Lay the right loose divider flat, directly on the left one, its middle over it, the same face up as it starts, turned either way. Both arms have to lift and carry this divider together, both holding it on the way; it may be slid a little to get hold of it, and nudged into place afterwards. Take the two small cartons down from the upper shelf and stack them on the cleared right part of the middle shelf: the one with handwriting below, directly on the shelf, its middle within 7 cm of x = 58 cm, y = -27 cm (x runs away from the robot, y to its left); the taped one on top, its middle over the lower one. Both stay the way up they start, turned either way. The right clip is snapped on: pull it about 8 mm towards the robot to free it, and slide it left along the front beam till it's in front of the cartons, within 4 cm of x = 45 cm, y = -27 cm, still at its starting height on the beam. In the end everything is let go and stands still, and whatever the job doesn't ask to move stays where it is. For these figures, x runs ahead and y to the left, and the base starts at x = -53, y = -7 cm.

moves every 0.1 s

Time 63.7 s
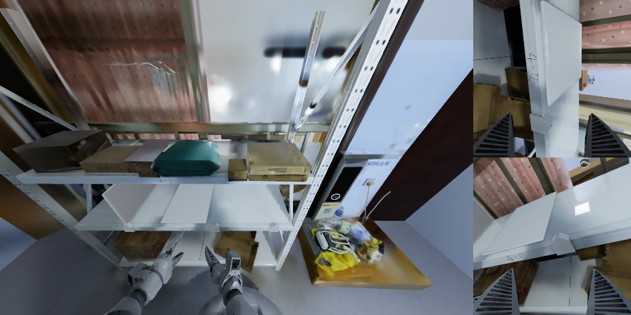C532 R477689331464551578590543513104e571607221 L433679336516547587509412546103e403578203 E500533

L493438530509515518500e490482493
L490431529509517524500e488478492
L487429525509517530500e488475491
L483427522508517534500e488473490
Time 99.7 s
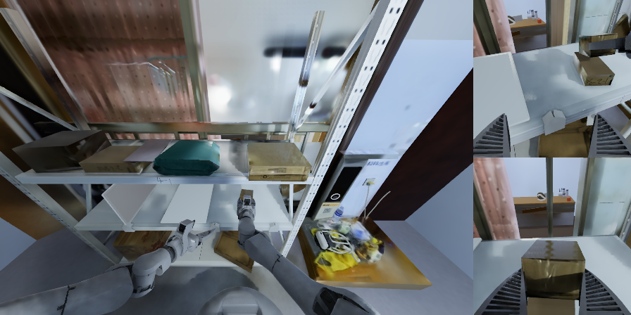C532 R517677399508546588600500491079e552607253 L458677354528558577594502465117e387566252 E500533

R498515496
R497510497
R497511497
R497513497
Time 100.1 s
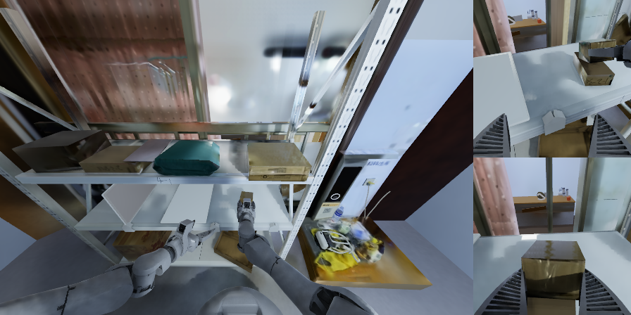C532 R517683398508546588600500491079e550607254 L458677354528558577594502465117e387566252 E500533

R497515496
R497517496
R498515495
R499513496
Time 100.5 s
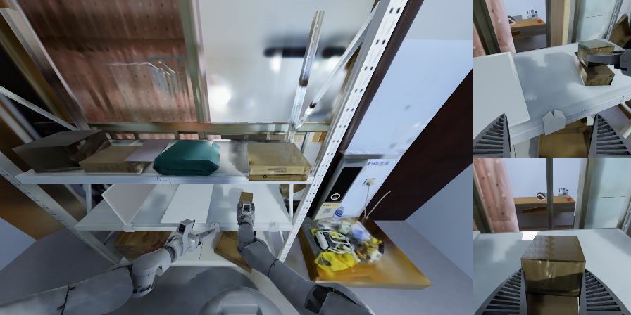C532 R517686398508545589600500491079e548606256 L458677354528558577594502465117e387566252 E500533

R499513497
R499511497499500499538
R499506497499500499538
R498502499500500500524
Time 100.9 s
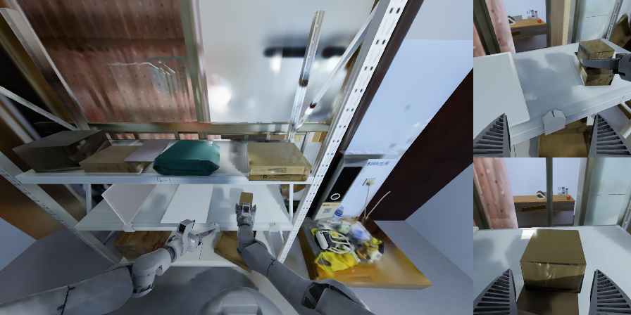C532 R517689397508546589600500491113e547605257 L458677354528558577594502465117e387566252 E500533

R499502499
R499502498
R499502498
R499502499
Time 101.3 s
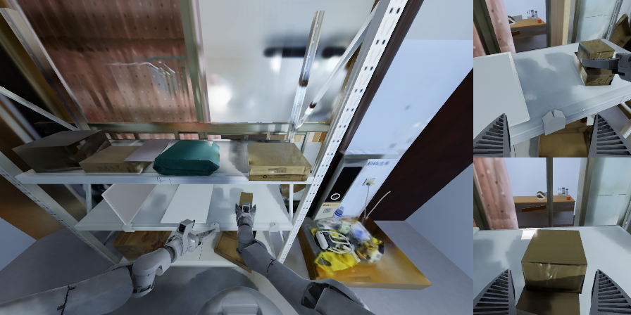C532 R517689397508546589600500491115e547605257 L458677354528558577594502465117e387566252 E500533

R499499494499500500505
R499495489499500500505
R499494486
R500495485
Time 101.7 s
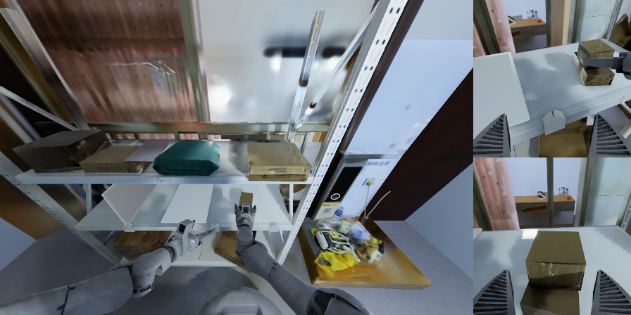C532 R516686394508546588600500491119e549607252 L458677354528558577594502465117e387566252 E500533

R499495485
R499495485
R499495486
R500494486
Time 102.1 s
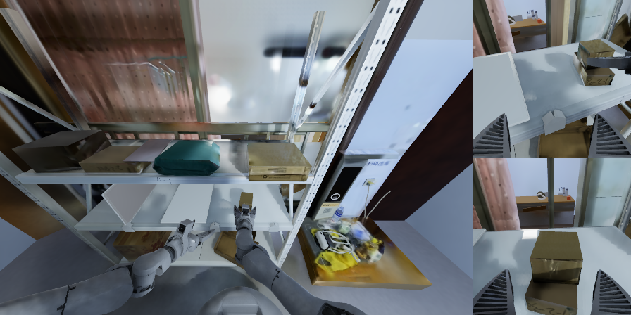C532 R515683389508546588600500491119e552608247 L458677354528558577594502465117e387566252 E500533

R500497491
R501500491500500501496
R502500489500501502500
R502499489500501503500
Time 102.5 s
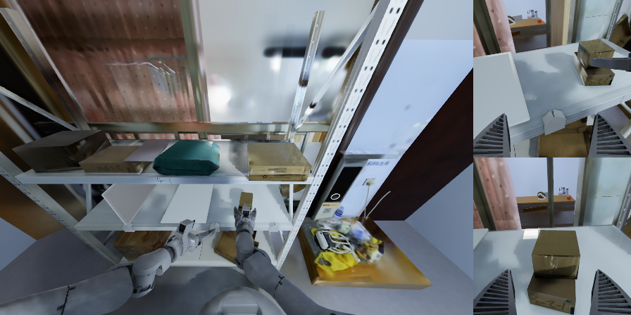C532 R515682385507546588600502491115e553608243 L458677354528558577594502465117e387566252 E500533

R502499490500502503500
R503499491500502502500e497499488
R504499492500502502500
R500500491500501503500
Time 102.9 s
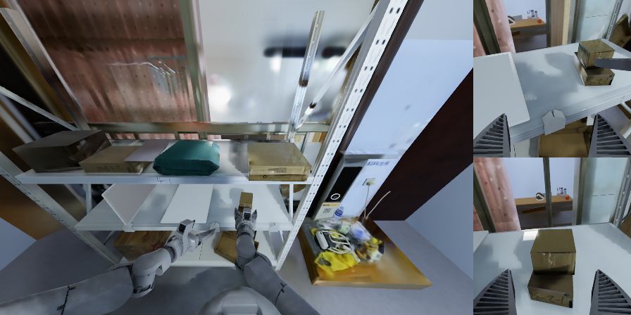C532 R515681382508546589599505489115e553608239 L458677354528558577594502465117e387566252 E500533

R501500493
R502500495500501502500
R503500495
R503500496
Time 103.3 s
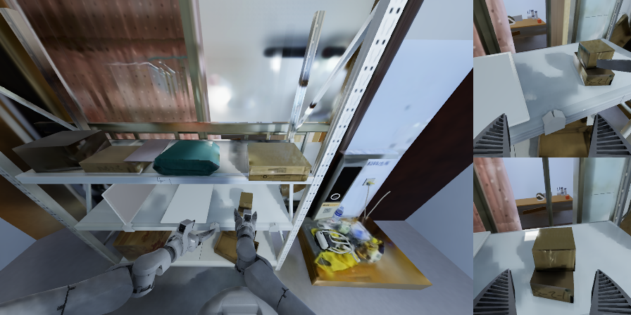C532 R515681380507546589599507489115e554608237 L458677354528558577594502465117e387566252 E500533

R503500496500501502500
R503500496
R503500497
R503500497500501501500e496499495
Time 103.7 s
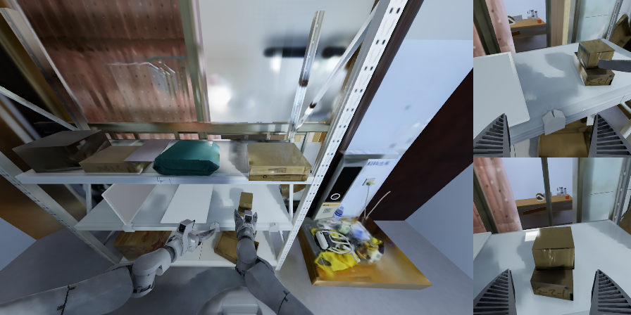C532 R516680379507546589599508488115e554608235 L458677354528558577594502465117e387566252 E500533

R503500497e495499495
R500501496499501502500
R500500497
R500501497
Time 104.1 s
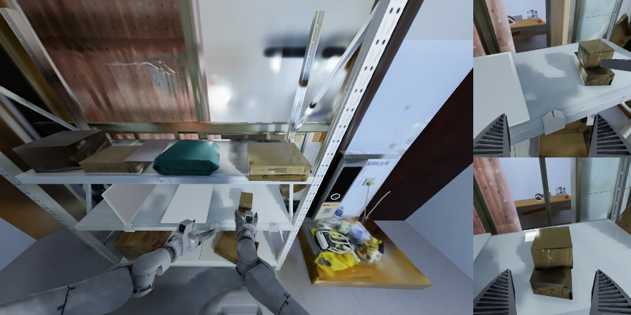C532 R516680378507546589599510487115e553608234 L458677354528558577594502465117e387566252 E500533

R501501497
R501501497500501501500
R502501497
R502501497
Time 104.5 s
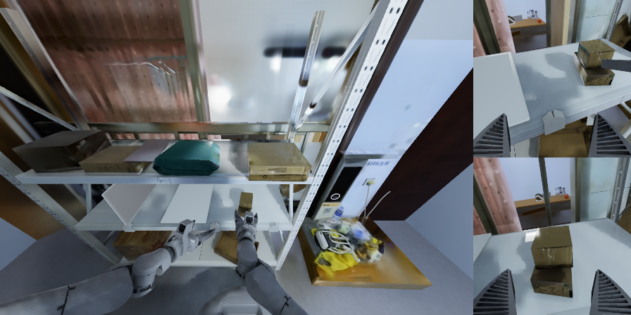C532 R516680377507546589599511487115e553608233 L458677354528558577594502465117e387566252 E500533

R502501497500501501500
R502500497
R502500498
hold
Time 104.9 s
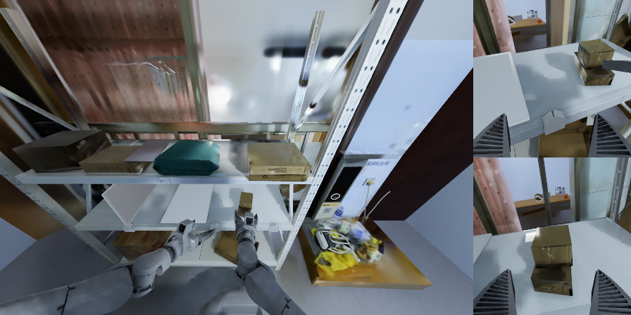C532 R516680376507546589598512487115e553608232 L458677354528558577594502465117e387566252 E500533

R502501500
R502501500
R502501500
R502501500
R502501500
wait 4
R500503499499500501500e500500500
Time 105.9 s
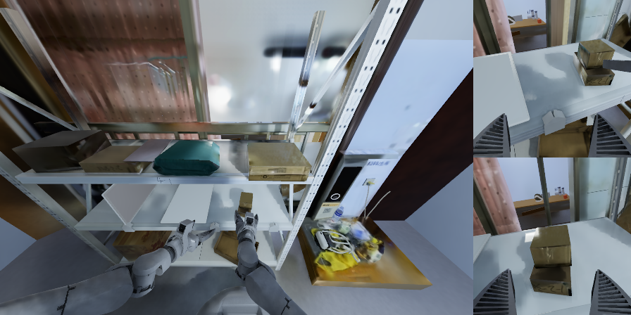C532 R516680376507546588598512486115e554608232 L458677354528558577594502465117e387566252 E500533

R498509497498499503500e502500500
R495517494496498505500e503501500
R494525490494498507500e505501500
R493532486492498509500e507501501
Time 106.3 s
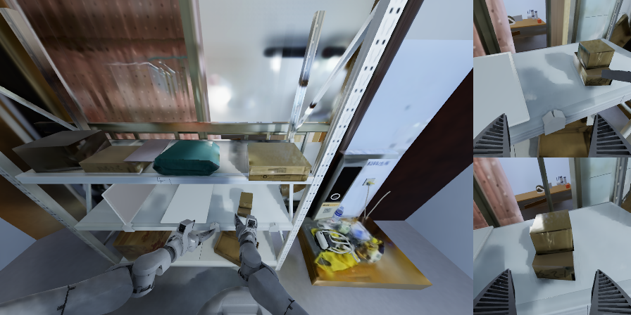C532 R514688373501553585597520487115e555608232 L458677354528558577594502465117e387566252 E500533

R493537484491498511500e508501501
R493538482491498512500e509501501
R494538480491499514500e511501500
R496536479491500517500e512501500
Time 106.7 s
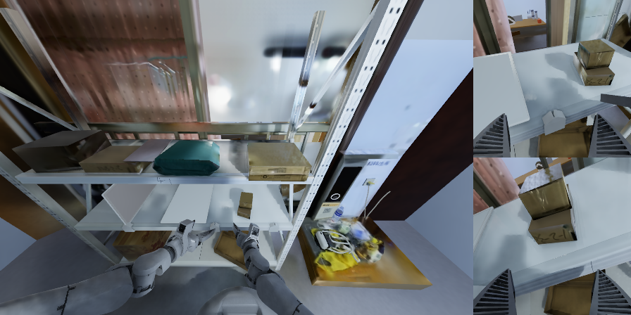C532 R511702365490562578593534485115e558609232 L458677354528558577594502465117e387566252 E500533

R498533480491501518500e513501500
R501529480491503518500e513501500
R505524483492505519500e514501500
R509519487494507520500e515501500
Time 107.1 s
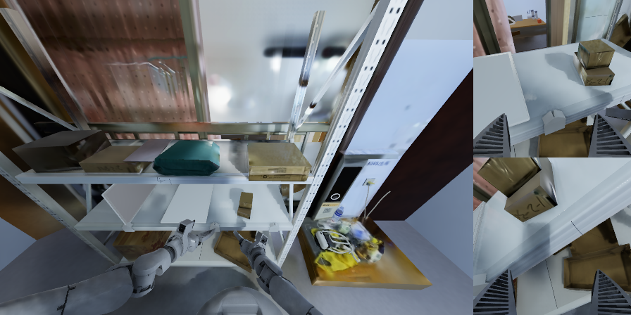C532 R511714357473566570576559473115e564609232 L458677354528558577594502465117e387566252 E500533

R516514491495509520500e515500500
R522508496496510519500e515500500
R528504501498511518500e515500500
R533501504499513517500e514499500
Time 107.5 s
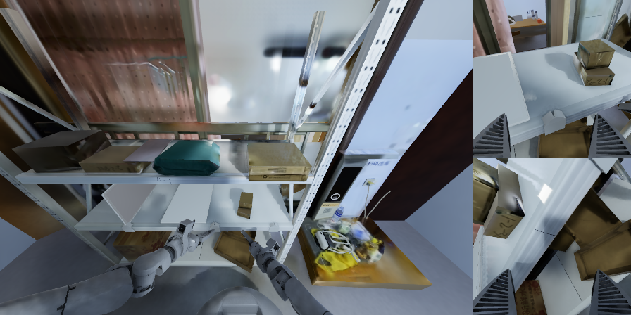C532 R520717357466561572550576459115e570609232 L458677354528558577594502465117e387566252 E500533

R540499507500514515500e514499500
R545496509501515514500e513499500
R549495510502515512500e513499500
R549494510503515511500e512499501
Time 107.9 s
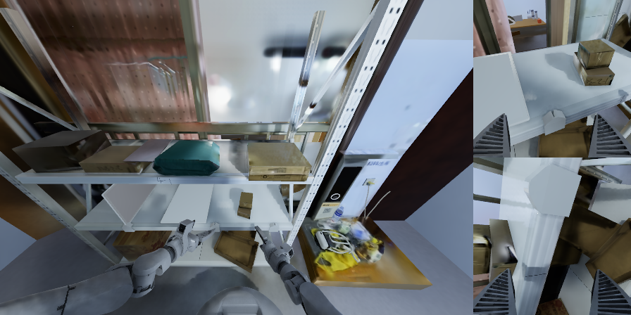C532 R538714361471553580522585452115e575609232 L458677354528558577594502465117e387566252 E500533

R549493510503514509500e510499501
R546493509503512507500e509499501
R541494507503511506500e508499501
R534495504502509504500e506499500
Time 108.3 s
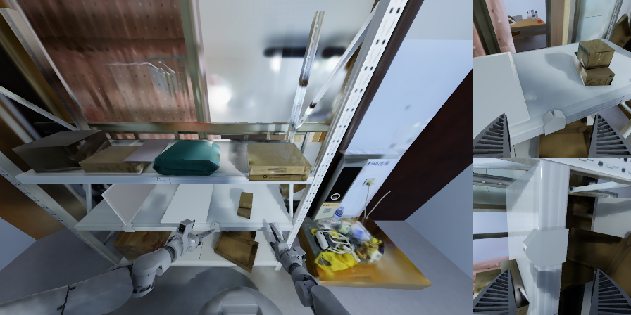C532 R557712364481547586505588453115e579608233 L458677354528558577594502465117e387566252 E500533

R525496503502506502500e504499500
R514497502502504502500e503500500
R505499501e501500501
R499499501
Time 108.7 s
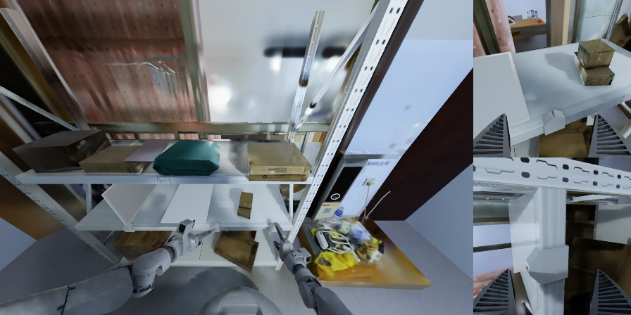C532 R563711365484546588500589454115e580608233 L458677354528558577594502465117e387566252 E500533

R499498502
R499498502
R499499501
R498499501
R498499501
R498499501
R498499501
hold
R499501506500499500491
R499503512500499500491
R498504514
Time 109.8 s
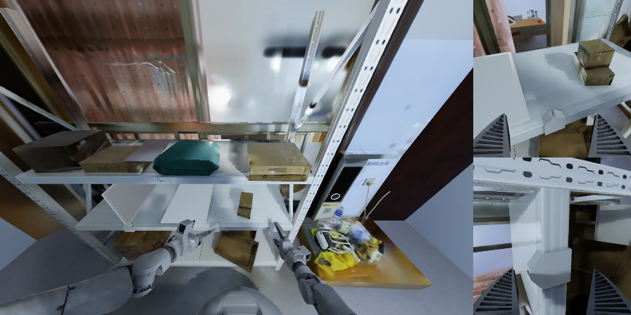C532 R563712368484545588501589454105e579608236 L458677354528558577594502465117e387566252 E500533

R497504515
R497504515
R497503515
R497503515
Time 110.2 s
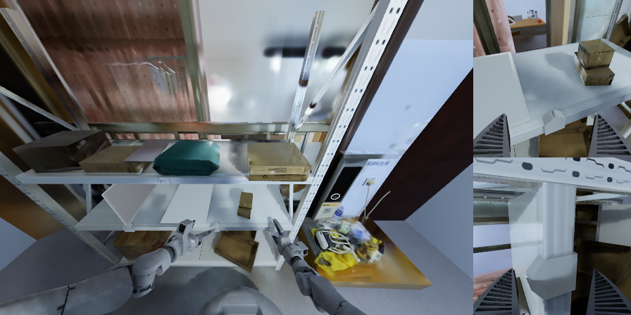C532 R563713374484545588501589454105e576609243 L458677354528558577594502465117e387566252 E500533

R497504515
R498503511
R498501508
R498502506
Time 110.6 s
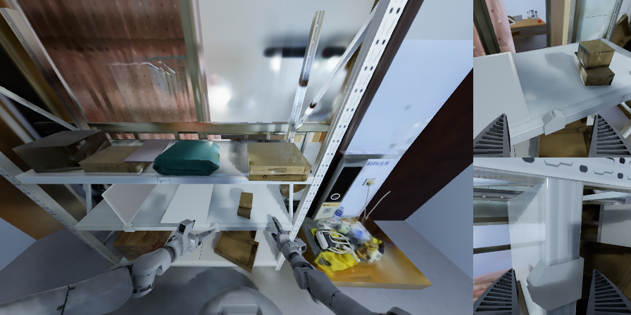C532 R563714378484545588501589454105e574609248 L458677354528558577594502465117e387566252 E500533

R498502503500500500460
R498501501499500500460
R498500499500500500460
R498499500500500500460
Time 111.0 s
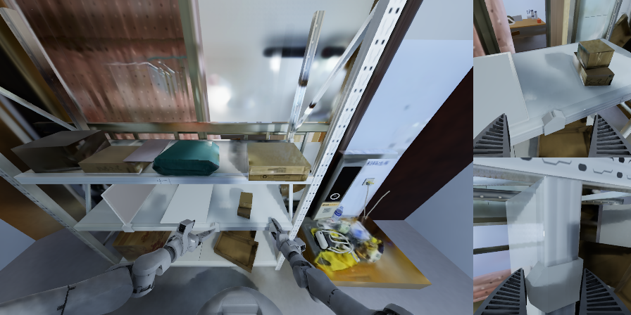C532 R562715378484546587501588453081e573609249 L458677354528558577594502465117e387566252 E500533

R499499500500500500460
R499499500501500500460
R500499498
R499499497
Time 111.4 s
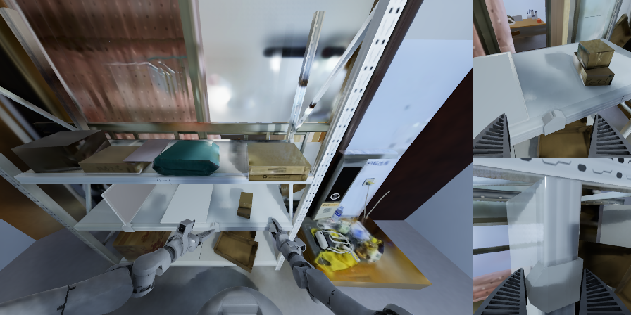C532 R562715378484546588501589454081e573609249 L458677354528558577594502465117e387566252 E500533

R499499495
R499499494
R493499496
R489499499
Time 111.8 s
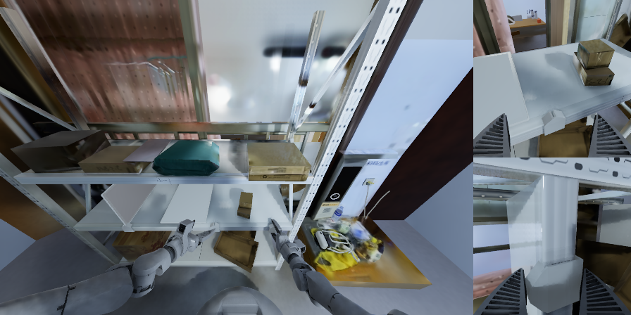C534 R562714368487546588500589454081e570609238 L458677348530558576593502462117e384566248 E500533

R484500500
R482499500
R483500500
R483500500
